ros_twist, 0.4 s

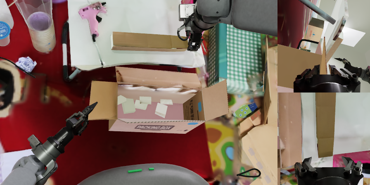R 626 -187 307, 24 -17 -96, 97 1 24, 82. L 420 130 173, 69 -72 7, 14 24 96, 24. Camera 140 201 1079, 33 -23 -91, -8 -97 22

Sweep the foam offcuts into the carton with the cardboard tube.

right_twist: {linear: {x: -0.012, y: 0.010, z: 0.059}, angular: {x: 0.00, y: 0.00, z: 0.00}}
right_gripper: {position: 0.082}
left_twist: {linear: {x: -0.046, y: 0.044, z: -0.003}, angular: {x: -0.01, y: -0.02, z: -0.01}}
left_gripper: {position: 0.046}
